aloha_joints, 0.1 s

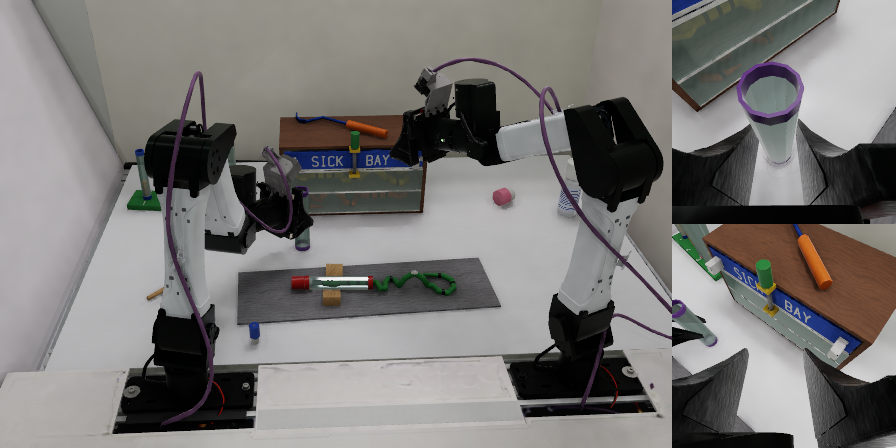R joints 23 89 58 17 -17 -2, 424 -77 212, 74 62 -24, 63 -77 -4, 52. L joints -14 105 33 60 30 6, 402 123 72, 70 -69 -19, -70 -71 1, 32. Camera -765 120 822, 83 -5 -55, -5 -100 0
[-0.244, 1.841, 0.584, 1.050, 0.527, 0.105, 0.33, 0.396, 1.550, 1.018, 0.293, -0.289, -0.035, 0.54]

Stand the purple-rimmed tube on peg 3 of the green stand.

[-0.236, 1.666, 0.617, 0.832, 0.514, 0.108, 0.00, 0.396, 1.550, 1.018, 0.293, -0.289, -0.035, 0.55]
